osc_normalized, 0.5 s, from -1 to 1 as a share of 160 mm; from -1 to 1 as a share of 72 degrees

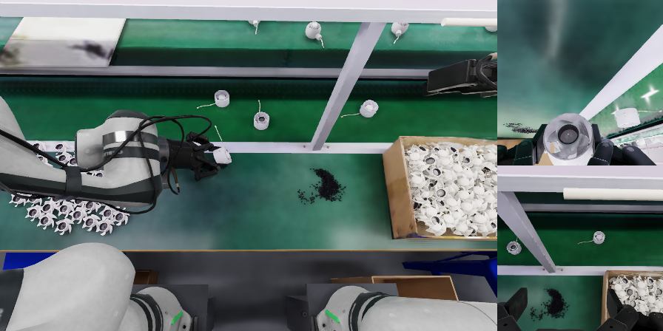R 353 -305 415, 52 -1 -86, -2 -100 -1, 89. L 411 93 63, 26 -75 -61, 96 28 7, 53. Camera 76 27 720, 43 -2 -90, -1 -100 2

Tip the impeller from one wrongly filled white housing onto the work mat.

[0.000, 0.000, 0.000, 0.000, 0.000, 0.000, -1.00, 0.002, 0.003, -0.025, -0.125, -0.047, -0.003, 0.71]
